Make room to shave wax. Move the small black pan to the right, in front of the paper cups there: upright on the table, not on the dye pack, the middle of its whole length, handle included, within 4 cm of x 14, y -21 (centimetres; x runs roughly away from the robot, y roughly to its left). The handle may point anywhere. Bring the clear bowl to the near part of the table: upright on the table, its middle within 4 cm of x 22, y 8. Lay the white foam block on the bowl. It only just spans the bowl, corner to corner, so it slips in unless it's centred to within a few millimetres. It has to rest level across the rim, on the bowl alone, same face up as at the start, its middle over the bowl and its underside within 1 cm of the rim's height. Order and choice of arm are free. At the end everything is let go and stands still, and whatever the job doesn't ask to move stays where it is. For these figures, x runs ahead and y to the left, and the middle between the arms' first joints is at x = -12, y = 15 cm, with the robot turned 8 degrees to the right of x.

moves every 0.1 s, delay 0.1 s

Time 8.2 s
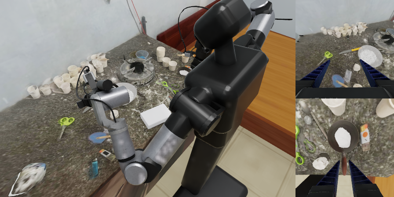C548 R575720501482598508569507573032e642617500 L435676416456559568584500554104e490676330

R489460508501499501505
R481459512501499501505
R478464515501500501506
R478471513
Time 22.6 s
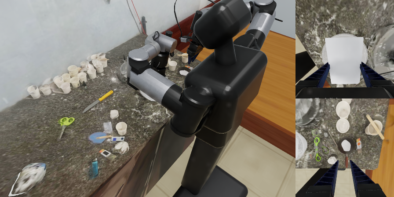C548 R567699506481598508568507573039e640613499 L510710464485598492453500588088e489630411

L499502500
hold
hold
hold
L500500500500500500516
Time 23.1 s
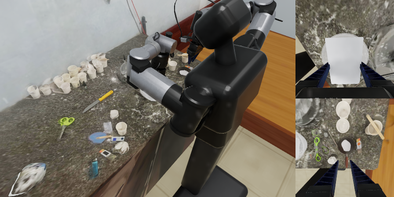C548 R567699506481598508568507573039e640613499 L510711464485598492453500588088e490629411

L500500500500500500516
L500500500500500500511
hold
hold
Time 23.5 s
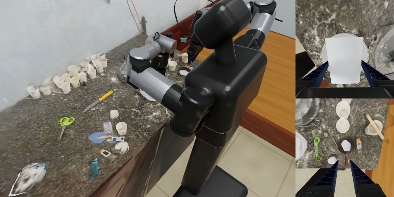C548 R567699506481598508568507573039e640613499 L510711464484598492453500588103e490629411

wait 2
L500493500
L500485500
L500473500
L501465500
